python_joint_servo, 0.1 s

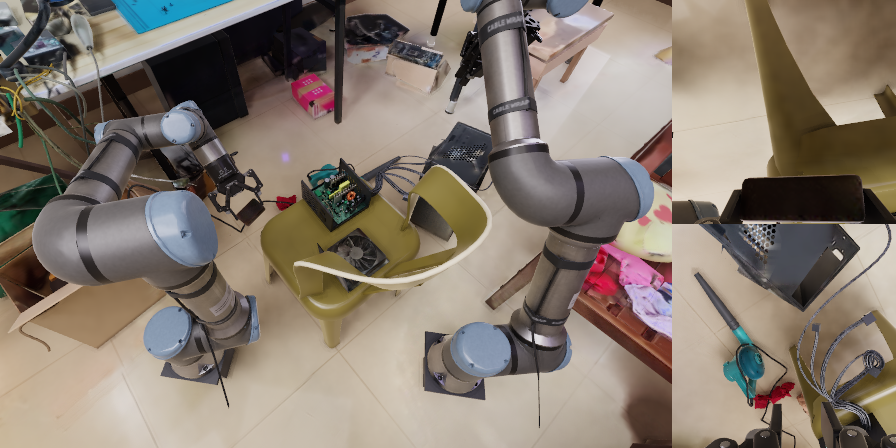R joints -77 -116 -38 -117 107 87, 636 -333 656, -6 29 -96, -98 -19 0, 30. L joints -68 -92 -107 -112 71 -11, 347 235 402, -50 -49 -71, 60 -79 13, 79. Camera -187 -35 1225, 52 2 -85, 5 -100 1
right.servo_j([-1.340, -2.023, -0.662, -2.041, 1.868, 1.512])
right.gripper.move(0.030)
left.servo_j([-1.194, -1.606, -1.865, -1.953, 1.234, -0.184])
left.gripper.move(0.079)

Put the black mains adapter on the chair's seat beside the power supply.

left.servo_j([-1.142, -1.475, -1.891, -2.114, 1.068, -0.344])
left.gripper.move(0.040)
